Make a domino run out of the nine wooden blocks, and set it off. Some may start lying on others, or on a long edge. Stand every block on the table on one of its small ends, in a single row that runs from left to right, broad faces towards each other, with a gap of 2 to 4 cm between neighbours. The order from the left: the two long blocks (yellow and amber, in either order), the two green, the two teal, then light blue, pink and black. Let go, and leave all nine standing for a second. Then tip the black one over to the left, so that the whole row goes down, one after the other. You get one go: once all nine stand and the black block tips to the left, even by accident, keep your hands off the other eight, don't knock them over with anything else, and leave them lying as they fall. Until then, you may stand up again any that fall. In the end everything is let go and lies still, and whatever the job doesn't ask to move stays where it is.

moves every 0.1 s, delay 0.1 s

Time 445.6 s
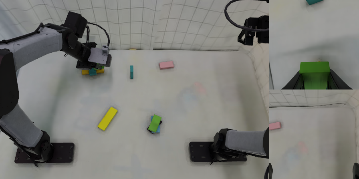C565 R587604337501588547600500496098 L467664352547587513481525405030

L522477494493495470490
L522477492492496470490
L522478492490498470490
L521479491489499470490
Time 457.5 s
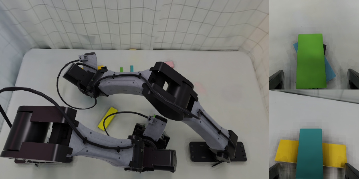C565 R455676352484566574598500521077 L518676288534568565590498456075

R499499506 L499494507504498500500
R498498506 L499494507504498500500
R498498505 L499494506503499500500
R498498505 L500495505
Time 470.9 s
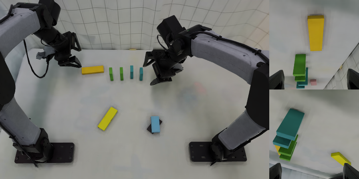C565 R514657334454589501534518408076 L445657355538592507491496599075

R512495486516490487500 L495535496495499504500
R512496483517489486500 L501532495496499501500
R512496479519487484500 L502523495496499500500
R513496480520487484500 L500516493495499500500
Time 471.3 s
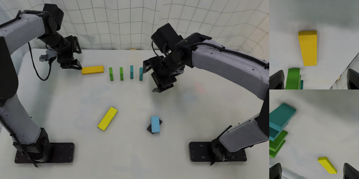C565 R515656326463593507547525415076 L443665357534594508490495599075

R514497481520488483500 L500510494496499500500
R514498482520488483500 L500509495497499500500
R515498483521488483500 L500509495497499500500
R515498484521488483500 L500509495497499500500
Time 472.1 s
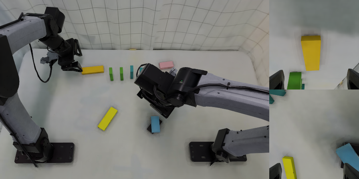C565 R516656307484594529579530447076 L443668356534594506490497599075

R514497488523490484500 L500503499
R513497489523491485500 L501503499
R512497490523491486500 L500503499
R511498490524491487500 L500502499
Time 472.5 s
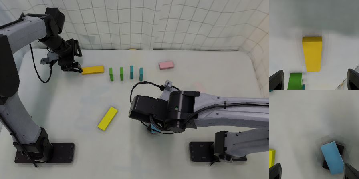C565 R517656298493590543591523466076 L443668356534594506490497599075

R510501490524491486500 L501502499
R509502490524490487500 L500502499
R507502491524490488500 L500502499
R506502491523490489500 L500502499
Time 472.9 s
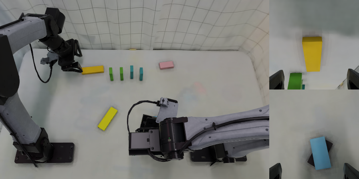C565 R519659290499582557598512484076 L443668356534594506490497599075

R504510494523490490500 L500502499
R503517497522489491500 L500502499
R502520506517493494500 L501502499
R498518513512497499500
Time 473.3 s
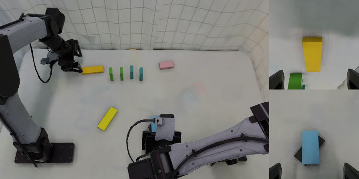C565 R521665285502571570600499498076 L443668356534594506490498599075

R497513516508499501500
R500510515507498500500
R501508515507498498500
R501503513507498497500
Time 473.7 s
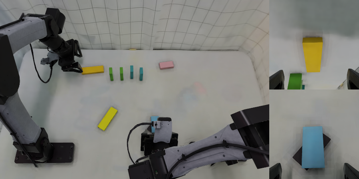C565 R520672286500569572600501499076 L443669356534594506489498599075

R501502512507498498500
R500501512506498499500
R501503512506499498500
R501503512506499498500
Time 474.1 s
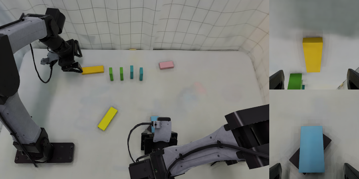C565 R520675287499569573600501500076 L443669356534594505489498599075

R501503512506499498500
R501501512506499498500
R501498511506499498500
R501497510506498498500
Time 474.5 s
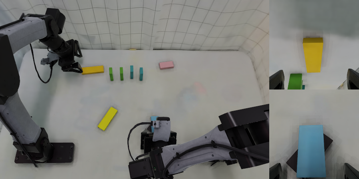C565 R520677288500569573600500500076 L443669356534594505489498599075

R501496509506498498500
R501495509506499498500
R501495509506499499500
R500495509506499499500
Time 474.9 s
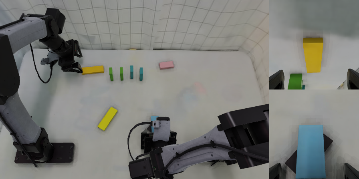C565 R520677288500569573600500500076 L443669356534594505489498599075

R500495509506499499500
R500495509506499499500
R500495509506499499500
R500495509506499499500
R500495509506499499500
R500496507505499499500
R500497505503499499500
R500498502
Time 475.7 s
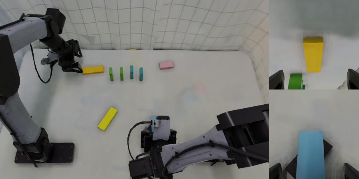C565 R520676290500566575600499501076 L443669356534594505489498599075

hold
hold
hold
R500499501500500500460
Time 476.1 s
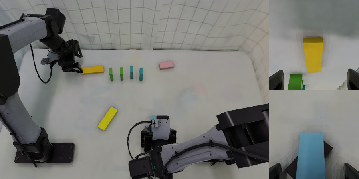C565 R520676290500565576600499501076 L443669356534594505489498599075

R500499501500500500460
R500499501500500500460
R500499500500500501464
R500499500500501501470
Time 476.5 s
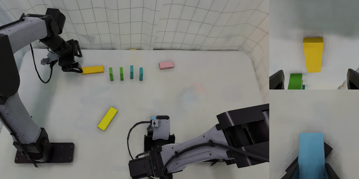C565 R520676290500565576600498501031 L443669356534594505489498599075

R500499500500501501471
R500499500500501501471
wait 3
R497485500495505506490
R495470501489509511490
R492463505485512517490
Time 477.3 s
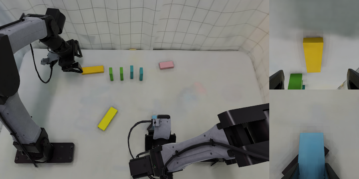C565 R522674291502565576600497499031 L443669356534594505489498599076

R487463506482513520490
R489471510482512518490
R489476513482511518490
R490480515482510517490
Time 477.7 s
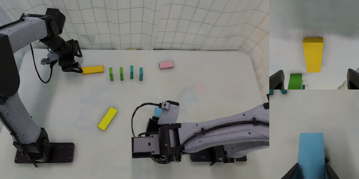C565 R522664297501575566597515481031 L443669356534594505489498599076

R490481516482509517490
R490483518483509517490
R489484519483508517490
R488485519483508518490
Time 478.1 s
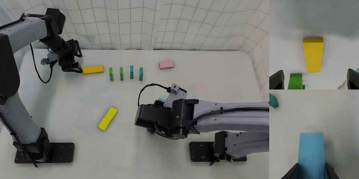C565 R525661305500584554589524462031 L443669356534594505489498599076

R487485519483507518490
R487486519483507519490
R486487519484508520490
R485487519484508520490
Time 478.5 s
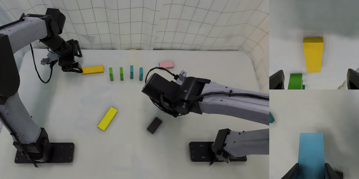C565 R527660313496591541577528443031 L443669356534594505489498599076

R484488519484508520490
R483489520484508521490
R483488520485508521490
R482487520485508522490
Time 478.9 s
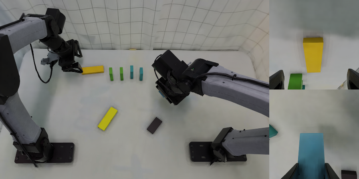C565 R529661321488595528562529427031 L443669356534594505489498599076

R481487521486508523490
R482487521486509523490
R482487522486510523490
R482486523486511523490
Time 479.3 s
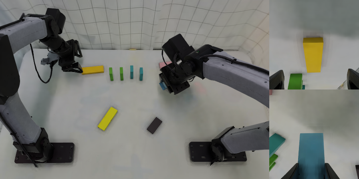C565 R530662327476596516546526415031 L443669356534594505489498599076

R482486523486511523490
R482487523486511523490
R482487524486512523490
R483487525487512523490
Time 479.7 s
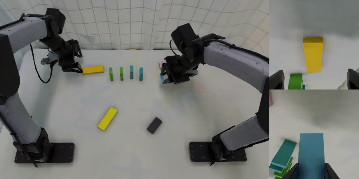C565 R530663334463593507528518406031 L443669356534594505489498599076

R483487526487513523490
R482488527487513523490
R481490527487513523490
R478495521490510520490
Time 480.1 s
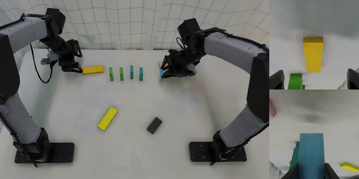C565 R529665341449586501510507401031 L443669356534594505489498599076

R476498515493506516490
R477498509495503513490
R479498507496502511490
R482495505498501509490
